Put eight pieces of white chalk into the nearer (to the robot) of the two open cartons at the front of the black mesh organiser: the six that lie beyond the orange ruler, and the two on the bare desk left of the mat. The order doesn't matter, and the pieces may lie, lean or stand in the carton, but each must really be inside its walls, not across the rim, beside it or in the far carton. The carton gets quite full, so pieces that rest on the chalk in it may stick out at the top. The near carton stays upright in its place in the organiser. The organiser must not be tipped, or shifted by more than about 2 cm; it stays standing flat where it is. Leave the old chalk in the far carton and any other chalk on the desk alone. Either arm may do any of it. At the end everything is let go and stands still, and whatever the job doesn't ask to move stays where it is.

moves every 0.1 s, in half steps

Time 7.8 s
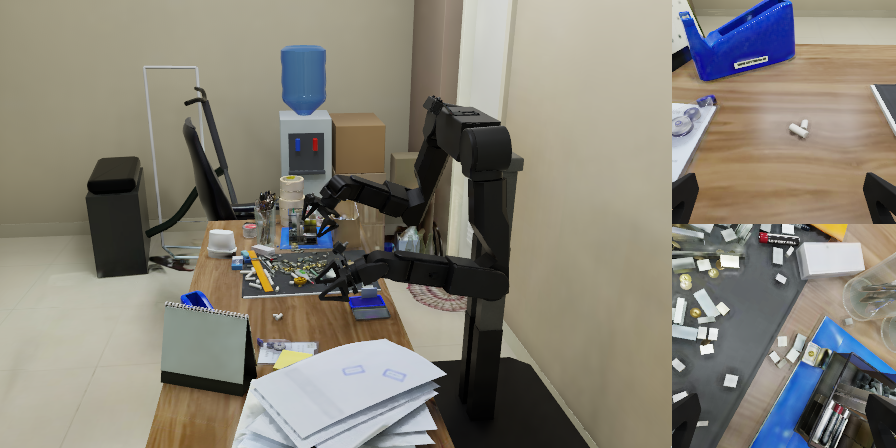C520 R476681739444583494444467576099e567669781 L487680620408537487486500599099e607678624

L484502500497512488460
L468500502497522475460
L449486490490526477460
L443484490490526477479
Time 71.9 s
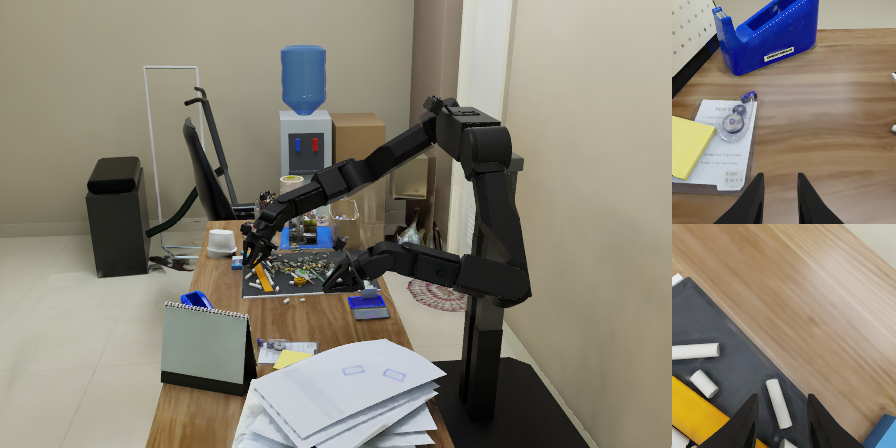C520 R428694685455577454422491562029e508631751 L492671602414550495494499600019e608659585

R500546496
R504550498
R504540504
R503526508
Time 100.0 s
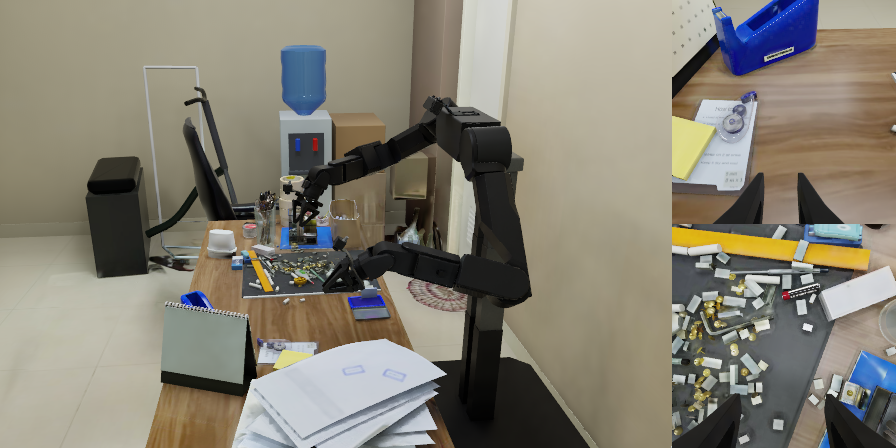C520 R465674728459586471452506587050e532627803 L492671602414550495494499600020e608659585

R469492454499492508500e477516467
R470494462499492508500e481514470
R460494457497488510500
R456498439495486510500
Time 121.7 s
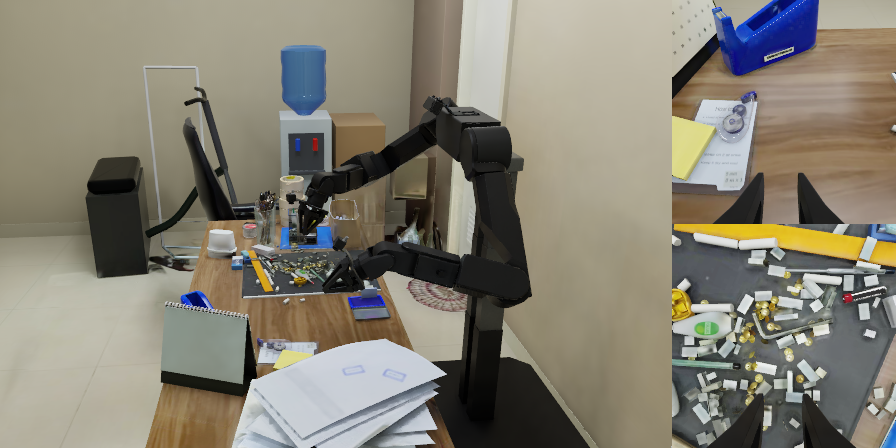C520 R472676713464590475451505587023e526634792 L492671602414550495494499600020e608659585

R482496448499488506500
R479498455499490506500
R475498451499488506500
R478500429499484506500
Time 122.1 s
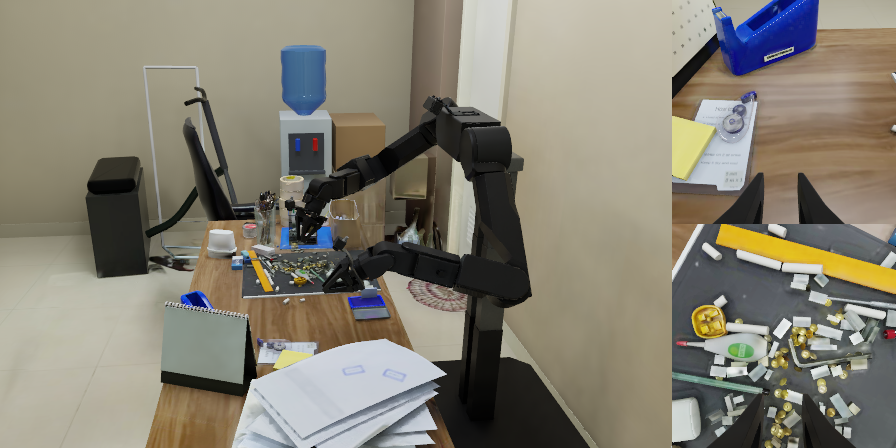C520 R470678699465588469440505580023e522635783 L492671602414550495494499600020e608659585

R482496448499488506500
R479498455499490506500
R475500451501488506500
R475500431499486506500
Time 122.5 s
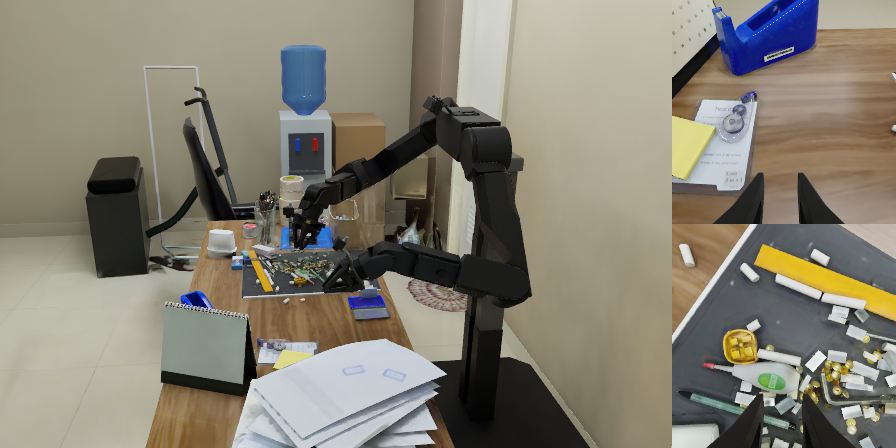C520 R469680687467587464432504573023e518636775 L492671602414550495494499600020e608659585

R480494447499490506500
R479498457501490506500
R473502451501488506500
R473500433499486506500
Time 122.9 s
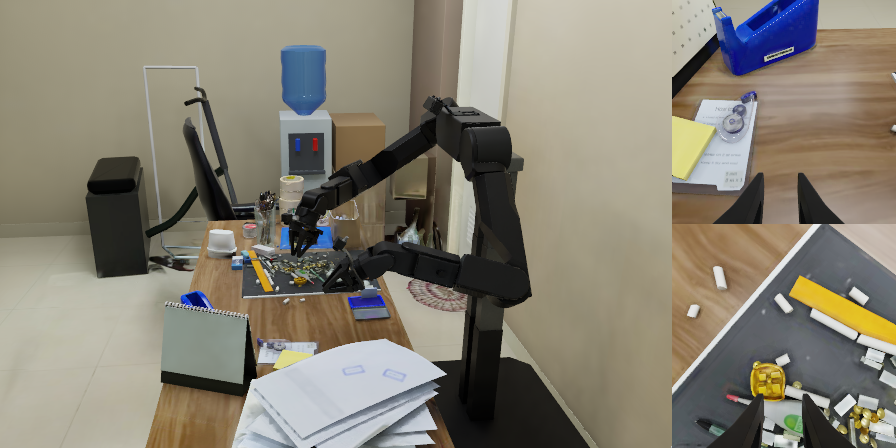C520 R468681675469586460425504566023e515636766 L492671602414550495494499600020e608659585

R480494447499490506500
R479498457500490504500e488498458
R475502451499488506500e487496452
R471500432497488506500
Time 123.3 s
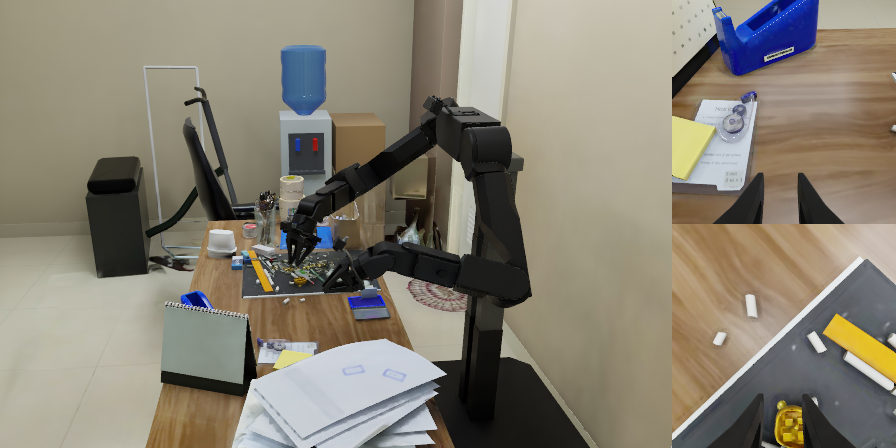C520 R467683664472585455418503558023e512636757 L492671602414550495494499600020e608659585

R477492451499490506500
R472498459501492506500
R473512453501490506500
R474516443502490504500
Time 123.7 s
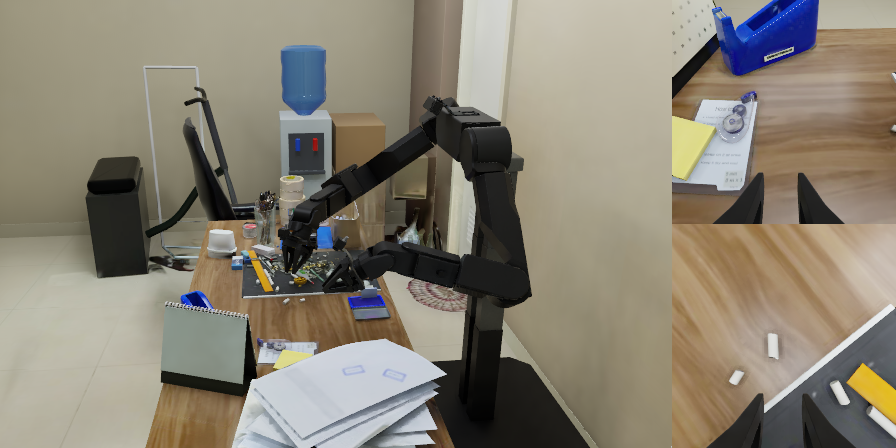C520 R465685652474583451413502550023e510635747 L492671602414550495494499600020e608659585

R481504454502492504500
R478512481
R476524497504500504500
R480528498
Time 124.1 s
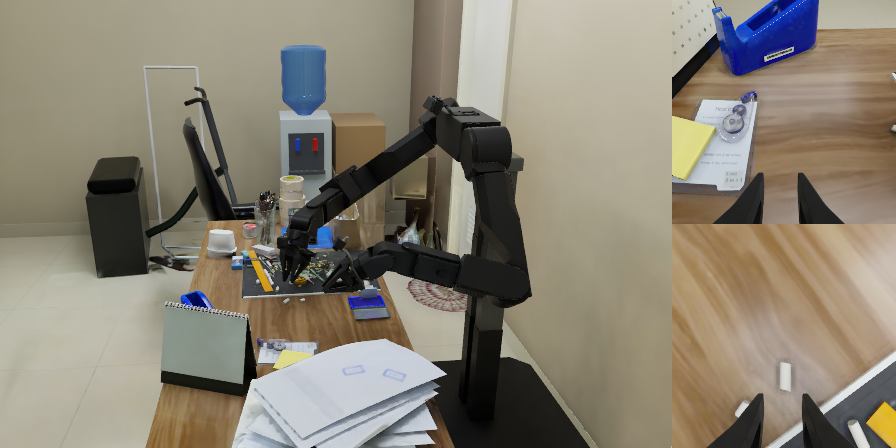C520 R464689646475583450412501547023e509634739 L492671602414550495494499600020e608659585

R487522494
R489516495
R490514497
R490514499
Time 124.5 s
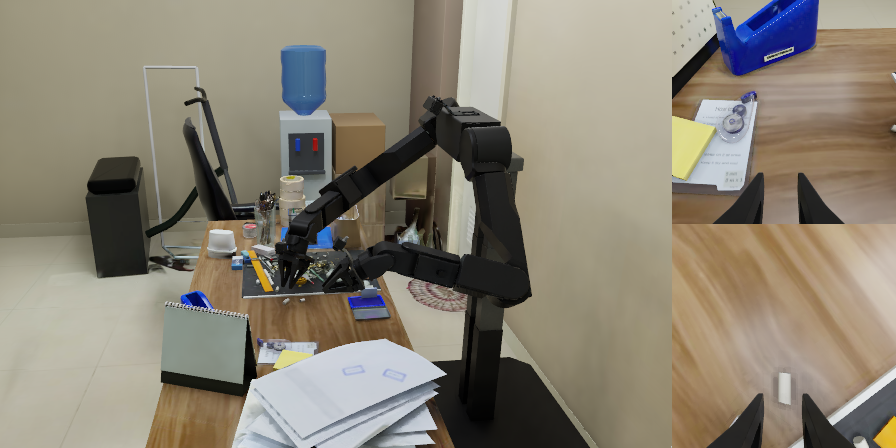C520 R463691645474583451412501547023e510634736 L492671602414550495494499600020e608659585

R492514497
R494516497500498502500
R494516497
R493512505
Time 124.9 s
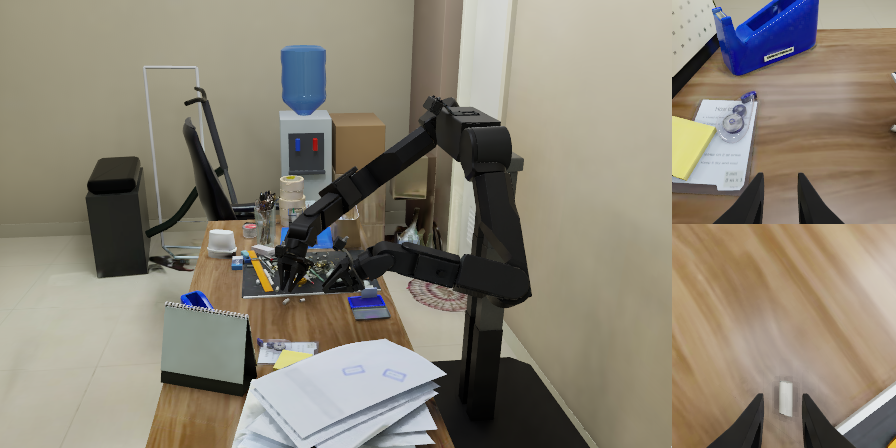C520 R463694643474582450411500546023e510634734 L492671602414550495494499600020e608659585

R495508506
R498504504
R498504504
R498504504
R498504504
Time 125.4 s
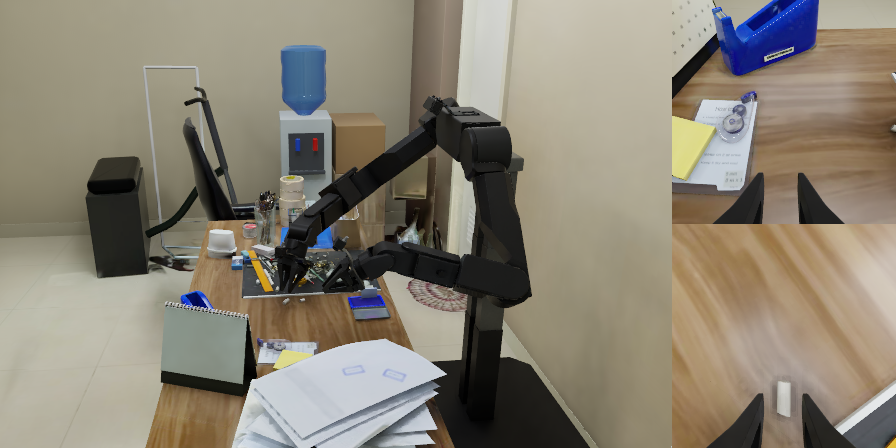C520 R462694643474583450411500546023e510634734 L492671602414550495494499600020e608659585

R498502504
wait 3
R500520500
R502538500
R504548502
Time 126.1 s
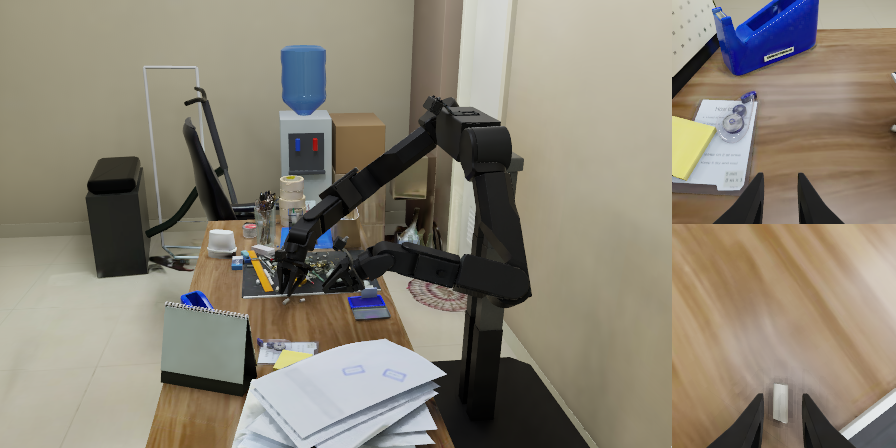C520 R462698644474582450411500546023e510635733 L492671602414550495494499600020e608659585

R504544500
R498526500
R498516500
R500506500
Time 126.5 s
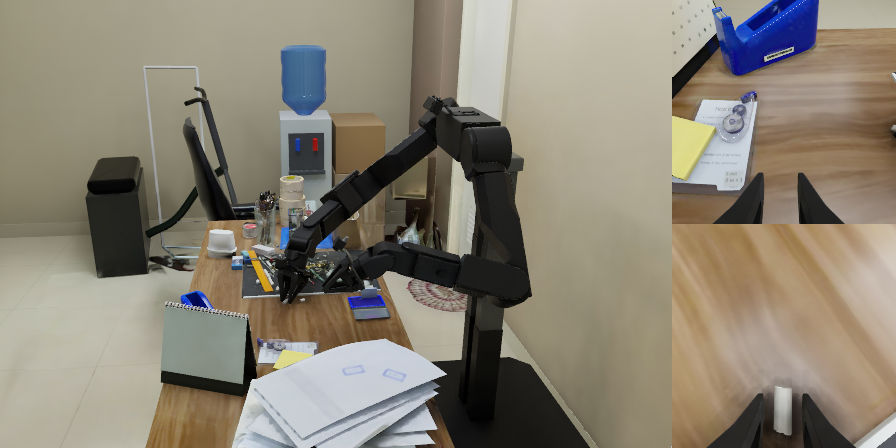C520 R462703643474583450411500546023e511636731 L492671602414550495494499600020e608659585

R502504502
R502504502
hold
R502504500502500500483
R502504500502500500483
